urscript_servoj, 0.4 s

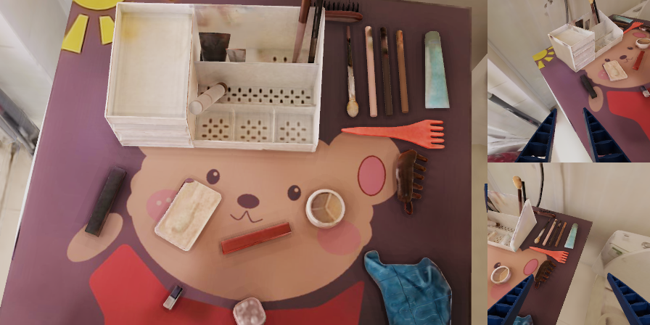R joints 18 -23 -33 -143 124 -71 71, 339 -320 170, 78 20 -59, 27 -96 4, 101. L joints 49 33 27 -136 -78 -43 -13, 254 293 150, 78 -44 -45, -57 -80 -20, 35. Camera 159 -6 802, 30 0 -95, 0 -100 0
servoj([0.3213, -0.3953, -0.5723, -2.5005, 2.1642, -1.2435, 1.2335]) # right
rq_move(0) # right
servoj([0.8560, 0.5734, 0.4730, -2.3686, -1.3567, -0.7583, -0.2314]) # left
rq_move(167) # left

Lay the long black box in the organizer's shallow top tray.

servoj([0.7565, 0.8086, 0.4789, -2.3890, -1.4865, -0.8201, -0.3418]) # left
rq_move(169) # left
